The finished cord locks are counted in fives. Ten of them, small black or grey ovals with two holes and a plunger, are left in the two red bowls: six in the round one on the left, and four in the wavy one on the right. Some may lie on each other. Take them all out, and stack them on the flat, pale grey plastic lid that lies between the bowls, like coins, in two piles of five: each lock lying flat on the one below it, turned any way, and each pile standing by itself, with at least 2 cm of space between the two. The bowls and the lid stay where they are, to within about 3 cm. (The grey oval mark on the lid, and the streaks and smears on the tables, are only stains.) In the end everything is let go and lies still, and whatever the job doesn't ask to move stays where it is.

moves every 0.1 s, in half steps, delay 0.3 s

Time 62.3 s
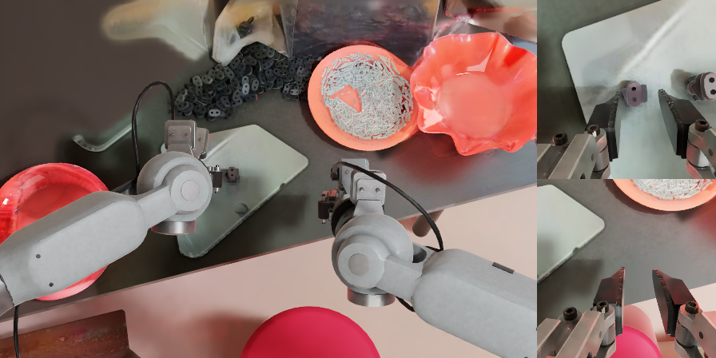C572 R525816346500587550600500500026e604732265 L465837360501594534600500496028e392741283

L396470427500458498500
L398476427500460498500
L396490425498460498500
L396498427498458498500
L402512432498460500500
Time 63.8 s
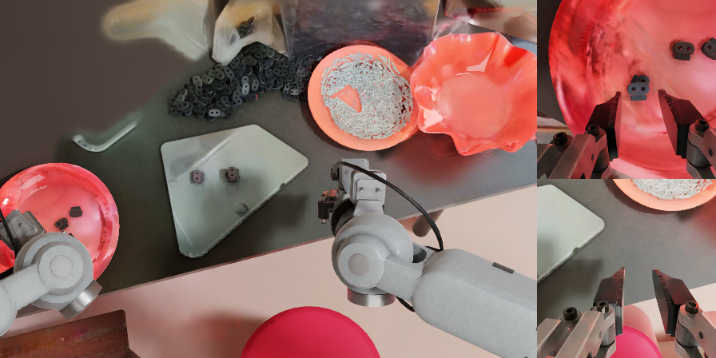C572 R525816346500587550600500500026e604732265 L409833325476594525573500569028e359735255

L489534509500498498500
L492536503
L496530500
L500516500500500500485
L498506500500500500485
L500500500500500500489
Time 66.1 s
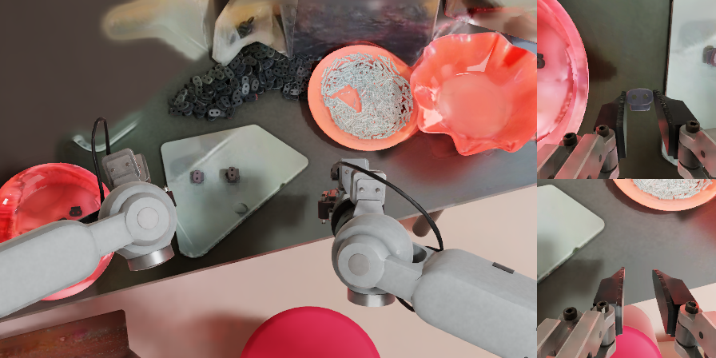C572 R525816346500587550600500500026e604732265 L449829346491594531596500529021e380734278

L541522525500510500500
L531516516500506500500e529520510
L514508507e514516503
L506504500
hold
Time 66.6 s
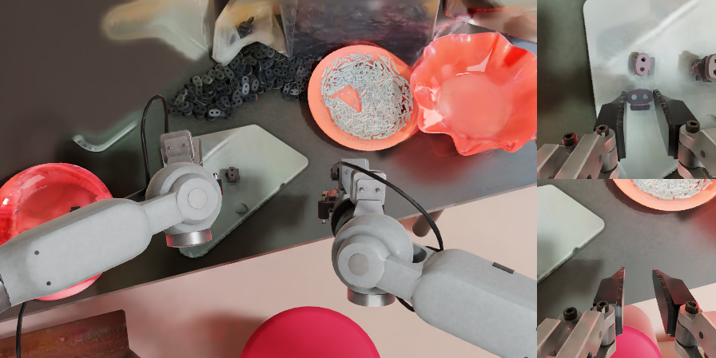C572 R525816346500587550600500500026e604732265 L465836354496595532599500512021e394737285

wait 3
L499500512
L498500524
L496500528
L494500526
L497500522
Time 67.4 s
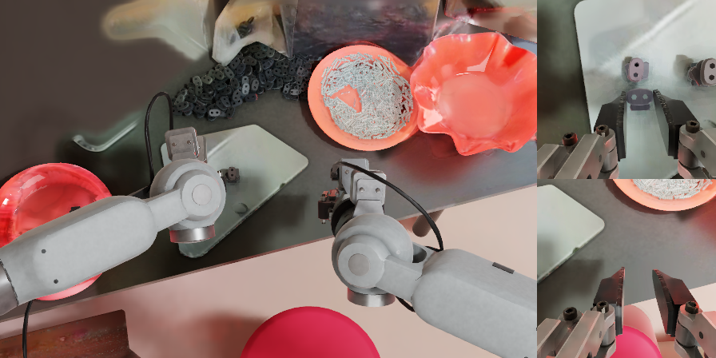C572 R525816346500587550600500500026e604732265 L466837356496595531599500511021e395739285

L497502518
L499504510
L500504504
L502504500
hold
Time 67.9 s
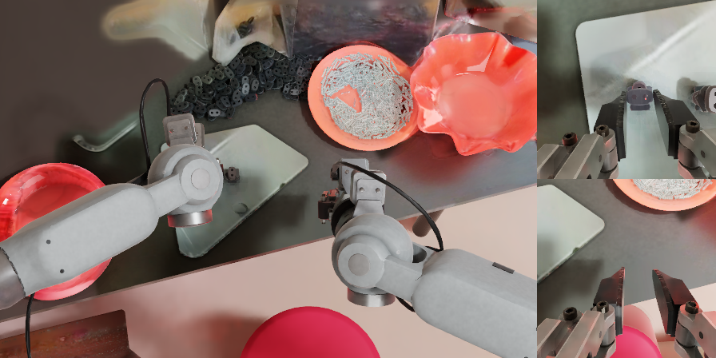C572 R525816346500587550600500500026e604732265 L465838361496595532599500511021e397739286

hold
hold
L500502500500500500514
L500502500500500500509
L500500500500500500505
hold
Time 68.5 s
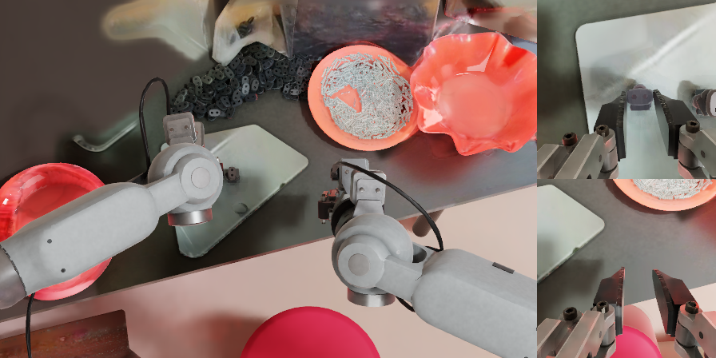C572 R525816346500587550600500500026e604732265 L465838361496595532599500511022e398739286

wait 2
L500486500
L500472500
L474458492500502500500
L445452485502504500500e438486472
L406458472502506500500e405488450
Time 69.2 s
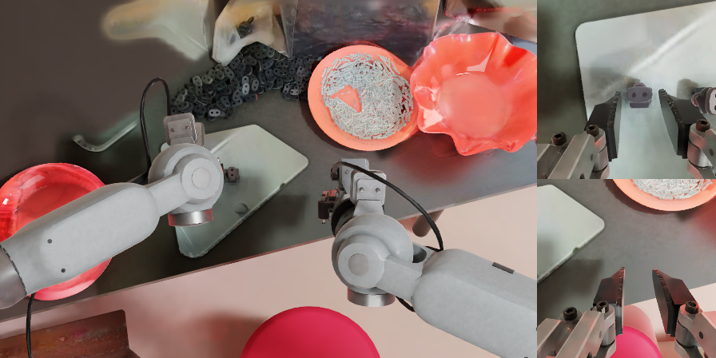C572 R525816346500587550600500500026e604732265 L465837361496595531599500511029e396739285

L392466461502508498500
L379474456502510500500
L381478456502510500500
L390498459502508500500
L398516462502508500500
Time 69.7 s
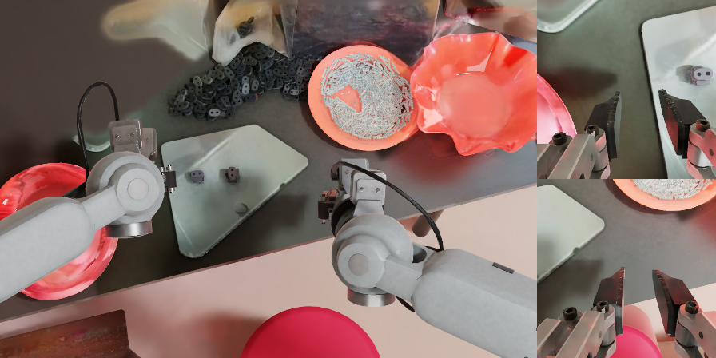C572 R525816346500587550600500500026e604732265 L445828355498595533600500506029e378734275

L422534467500508500500
L436544472
L459536479498502500500
L467528486
L482514495e496486498
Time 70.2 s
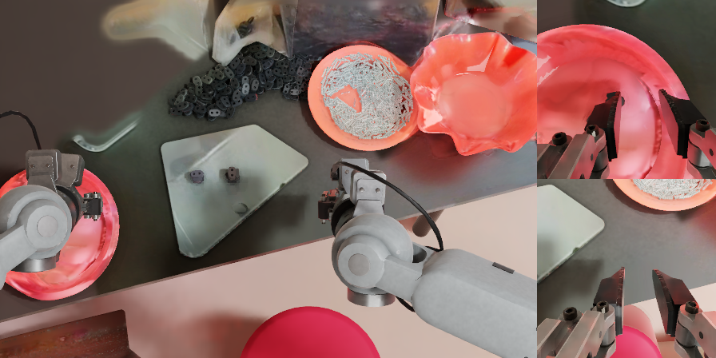C572 R525816346500587550600500500026e604732265 L421831347501594535600500498029e360731258

L488506495e498486502
L494496502
hold
hold
hold
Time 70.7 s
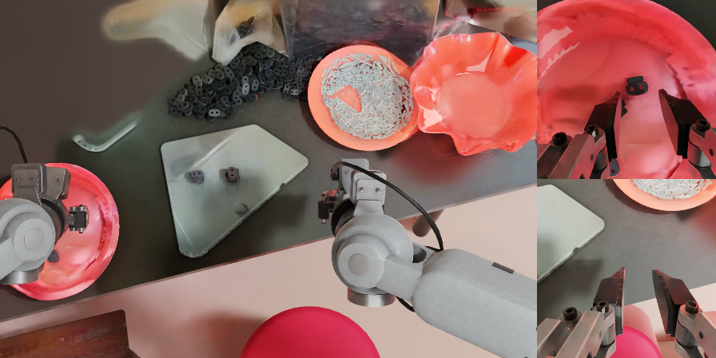C572 R525816346500587550600500500026e604732265 L416835344501594534600500497029e358730255

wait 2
L498516506500502500500
L497532514500504502500
L498538508
L500532500
L500518500500500500485e505494508
L502508500500500500485e504490506
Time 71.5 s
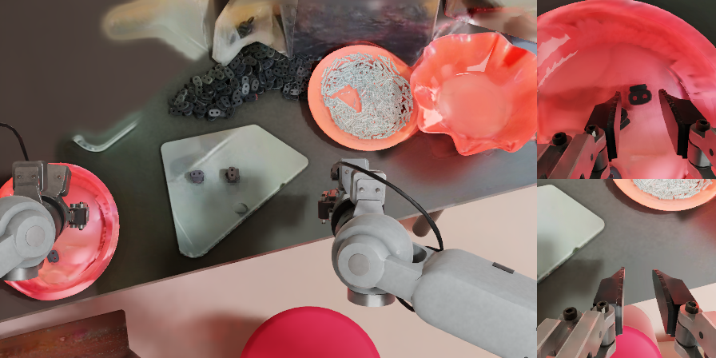C572 R525816346500587550600500500026e604732265 L416838346501594534600500495029e359731257

L500500502500500500489
L500500500500500500494
L500500500500500500494
L502500500500500500494
L502486500500500500504
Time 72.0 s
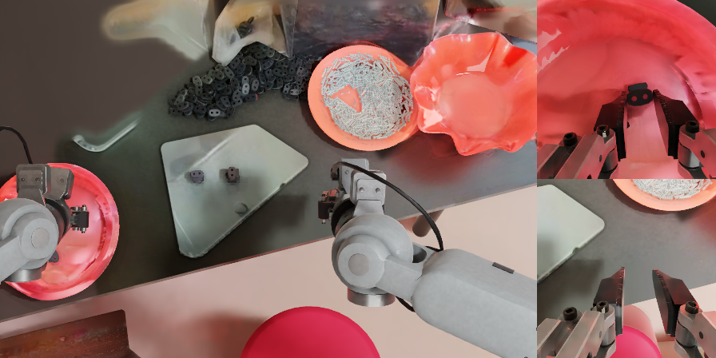C572 R525816346500587550600500500026e604732265 L415842346501594534600500495020e360730258

L500472500
L518446505
L535430510
L581432519e528470540
L613442523e546478561
L627476522
L627506526
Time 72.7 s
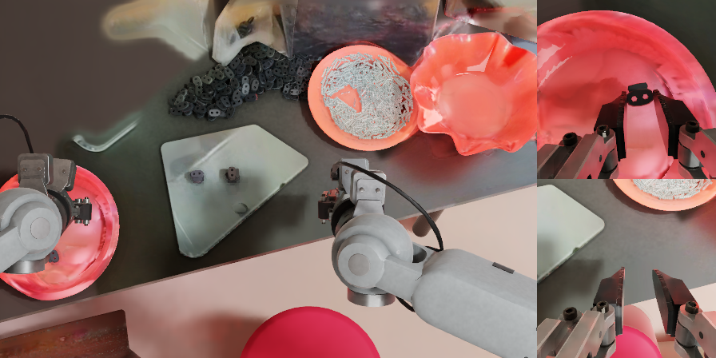C572 R525816346500587550600500500026e604732265 L420831347501594533600501497020e362728260

L617528519
L605534517
L583532515500502500500
L569528512
L545522511
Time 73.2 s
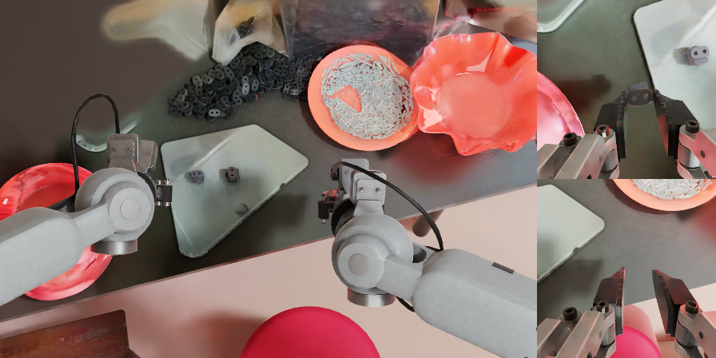C572 R525816346500587550600500500026e604732265 L451829352501594534600501495020e378729277

L536516506
L516508505
L506502502
hold
hold
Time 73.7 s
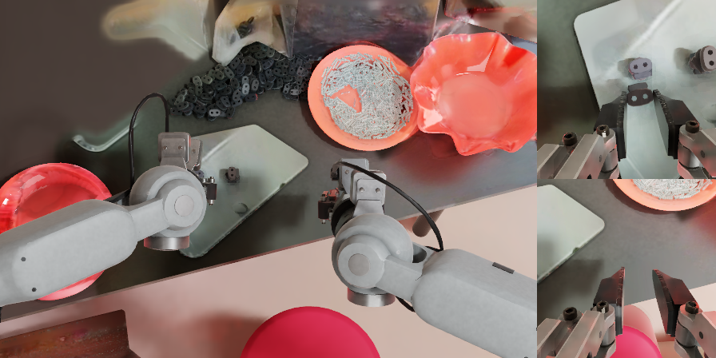C572 R525816346500587550600500500026e604732265 L465835355501594534600501494020e390733284

hold
L501502510
L503502522
L502502526
L502502524
L501504518
L501506514
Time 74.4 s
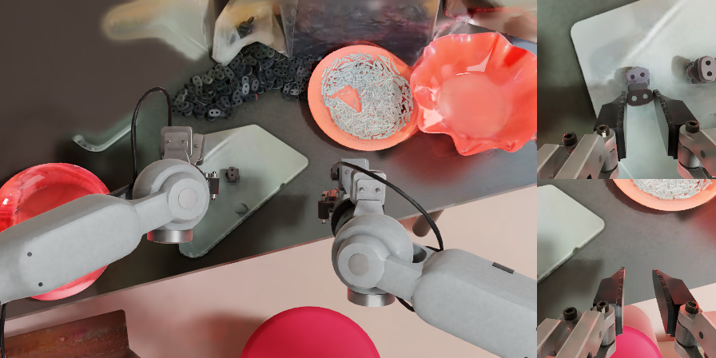C572 R525816346500587550600500500026e604732265 L465835357501594534600501494020e392734285

L501508508
L502508504
L502506500
Le504490504
Le504490504
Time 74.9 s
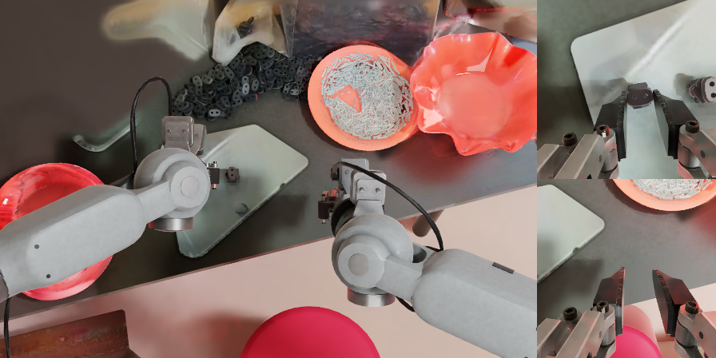C572 R525816346500587550600500500026e604732265 L465836361501594534600500495020e394734286

hold
L500498502500500500514
L500500500500500500509
L500500500500500500505
hold
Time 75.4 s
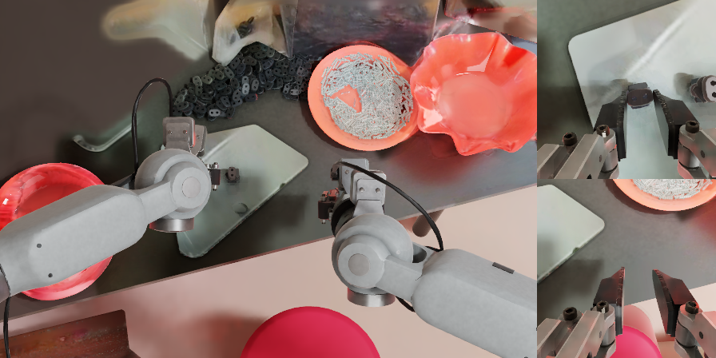C572 R525816346500587550600500500026e604732265 L465837361501594534600501494022e394733286

hold
hold
L500486500
L500472500
L469460490502490500500
L437456480502478500500
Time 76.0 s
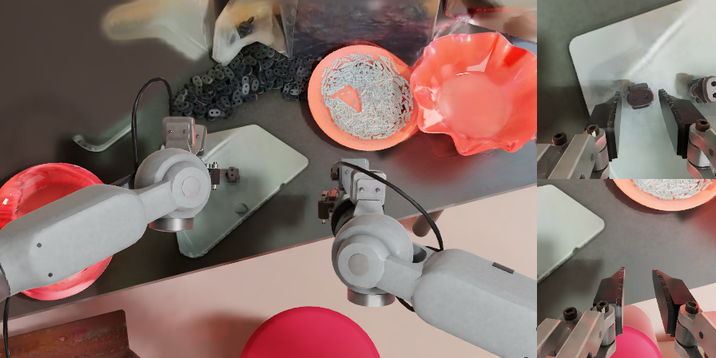C572 R525816346500587550600500500026e604732265 L465837361501594534600501494029e394733286

L402466464500468500500
L385472455500464500500
L371482448500462500500
L375486448500460498500e418514431
L385504451498462498500e430524433
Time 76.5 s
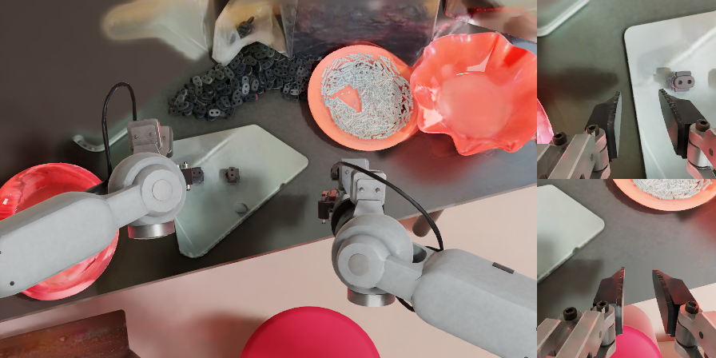C572 R525816346500587550600500500026e604732265 L450828356495594534599501513029e384729281

L395524453498466498500
L412536460500472500500
L428542467500476500500
L451536475498484500500
L463528482498490502500
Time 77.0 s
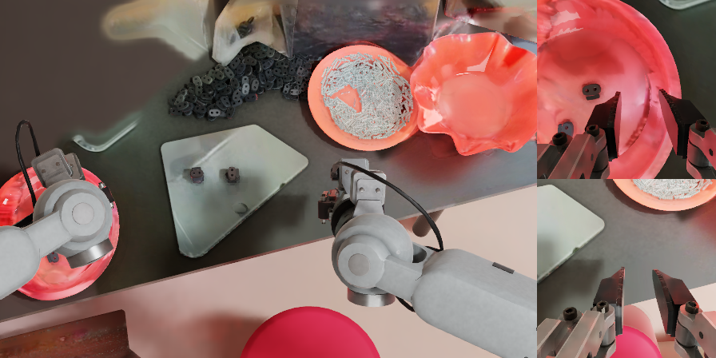C572 R525816346500587550600500500026e604732265 L421829345484594531589500545029e367731266

L480514493
L490508495
L494502500
L494502500
L496500500
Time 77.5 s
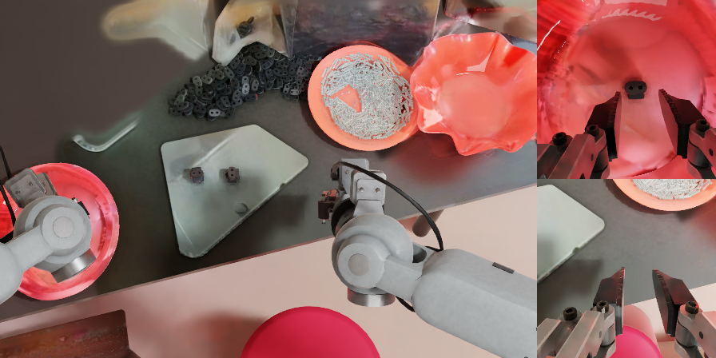C572 R525816346500587550600500500026e604732265 L412835340481594528584501554029e363733261

hold
hold
L496516506
L491532511
L494536506
L498530500
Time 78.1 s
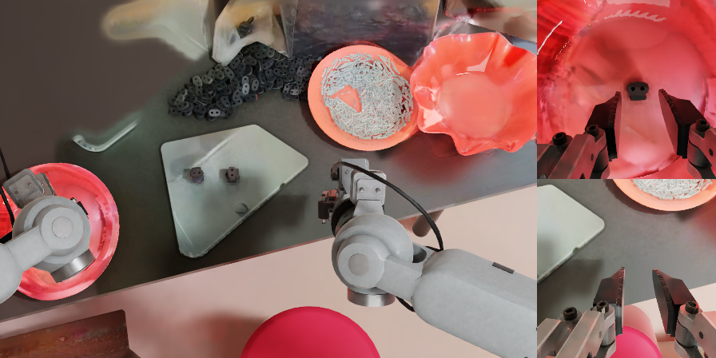C572 R525816346500587550600500500026e604732265 L411835341481594529584500555029e363733261

L502516500500498500485
L504506500500498500485
L506500500500500500489
L504500500500502500494
L504500500500502498494
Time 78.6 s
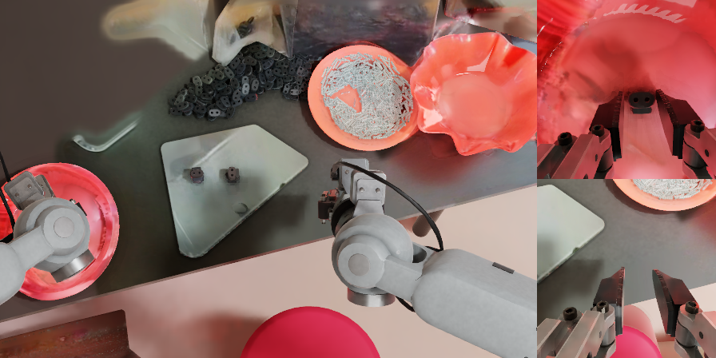C572 R525816346500587550600500500026e604732265 L409842342480594528583501555023e364736262

L504500498500500498494
L502486498500500500504
L502472498
L525446510500510500500
L547430517500522498500
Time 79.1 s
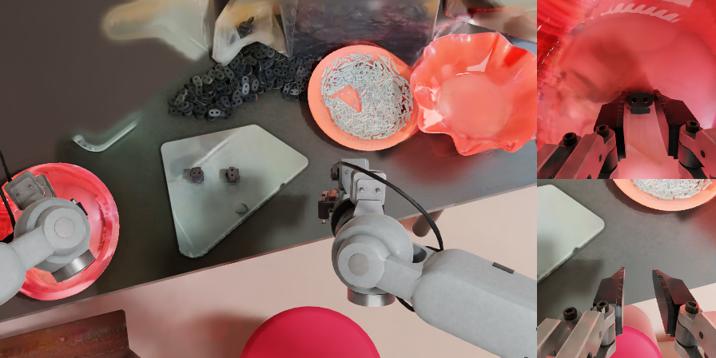C572 R525816346500587550600500500026e604732265 L410841341481594528583500555021e364735262

L590432528502534498500
L618444531502540498500
L638472535502542498500
L634494538502542500500e563522554
L626516532500540500500e565532550
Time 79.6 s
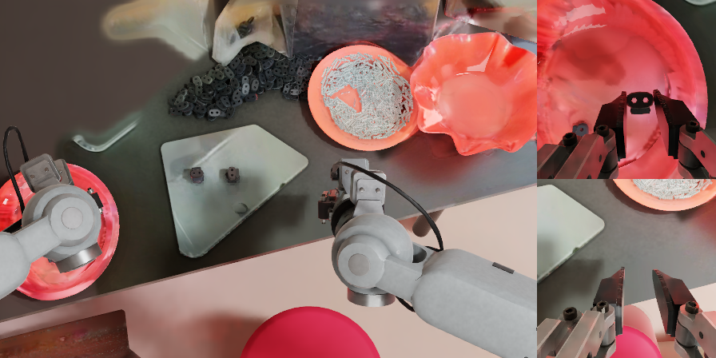C572 R525816346500587550600500500026e604732265 L422829344486594530592501540021e366732265

L619526528500534498500
L593526524500528500500
L577524519500524500500
L551520515500516500500
L538516508500508500500
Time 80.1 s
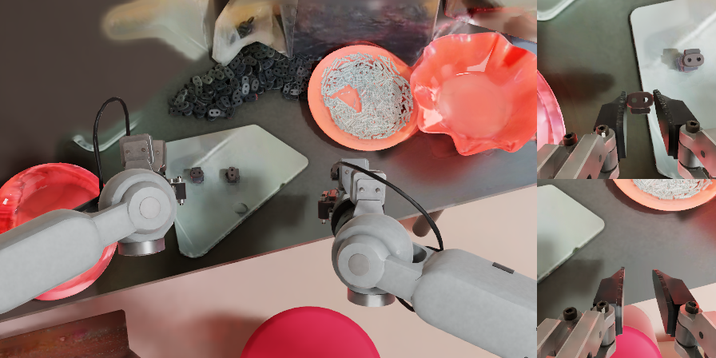C572 R525816346500587550600500500026e604732265 L452829352497594534600500507021e380735278

L516508505
L506502500
L500500502
hold
L501500514
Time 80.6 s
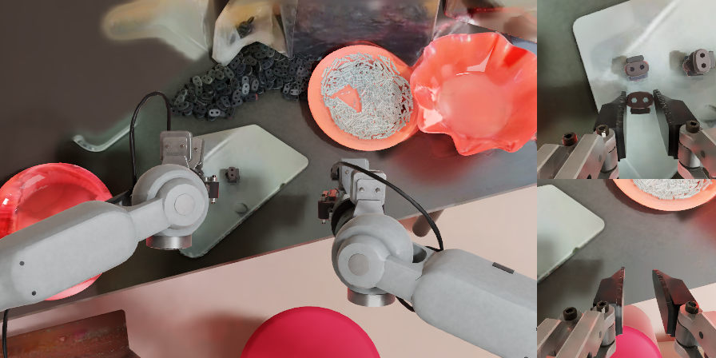C572 R525816346500587550600500500026e604732265 L465833355501594534600500495021e389737283

L502502524
L502502528
L500500528
L501500522
L501502520
L503504512e511484509
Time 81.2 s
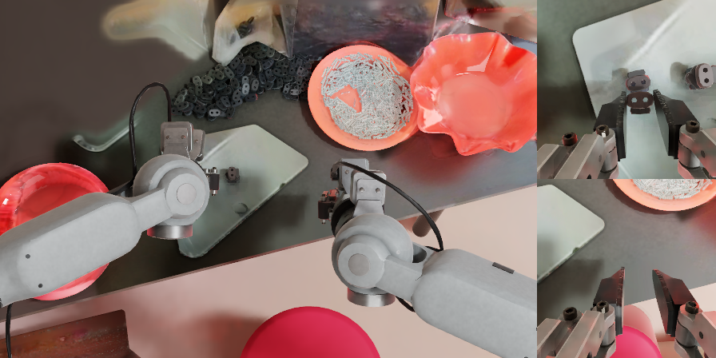C572 R525816346500587550600500500026e604732265 L465834359501594534600500495021e391737284

L502506506e507482508
hold
hold
hold
hold
